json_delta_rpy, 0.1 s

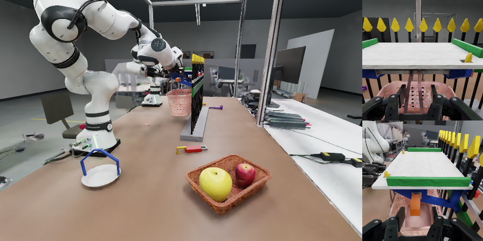R 361 -162 386, 9 89 -44, 100 -6 7, 52. L 263 27 362, 97 -8 -21, -7 -100 3, 49. Camera 556 -1301 454, -14 94 -32, 99 14 0

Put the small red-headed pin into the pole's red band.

{"right": {"position": {"x": -0.3, "y": -2.1, "z": 1.4}, "rotation": {"roll": -0.1, "pitch": 0.0, "yaw": 0.3}}, "left": {"position": {"x": -2.8, "y": 0.0, "z": 0.4}, "grip": 0.57}}
